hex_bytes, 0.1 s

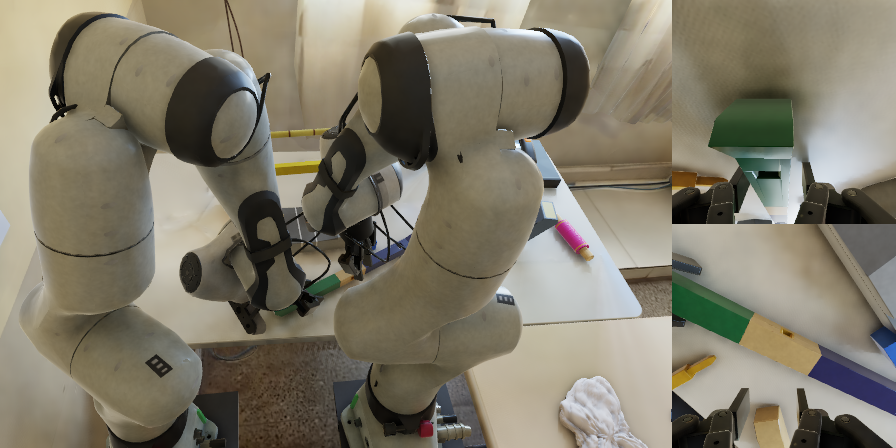R 120 861 648, 23 96 -14, 46 1 89, 43. L 9 909 613, 58 70 40, -57 0 82, 48. Camera 922, 5 74 67, 100 -7 0

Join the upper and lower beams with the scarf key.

7FA7C580A86E7EA8D484E800800800800800800769
